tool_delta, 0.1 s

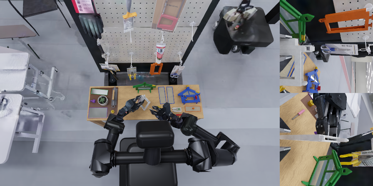R 98 1141 250, -68 52 51, 69 24 68, 26. L 14 1115 327, 73 26 63, 65 1 -76, 30. Camera 1354, 0 95 32, 100 0 0

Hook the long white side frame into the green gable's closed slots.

R500499508500500500501 L499502500503502496470
